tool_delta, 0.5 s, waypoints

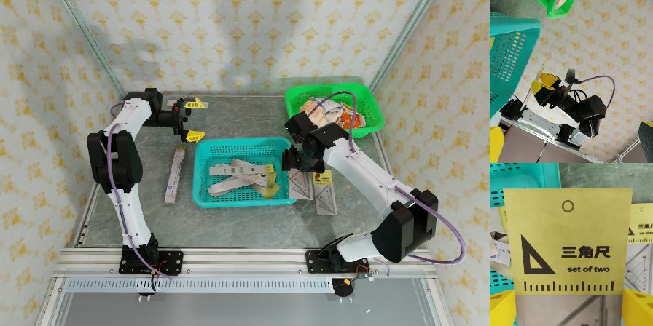R 184 698 385, 2 97 25, 100 0 -6, 73. L -145 637 528, 99 10 2, 7 -85 53, 92. Camera 855, 0 87 50, 100 0 0

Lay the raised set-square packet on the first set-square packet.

R497584529500500500494 L500500500500500500501
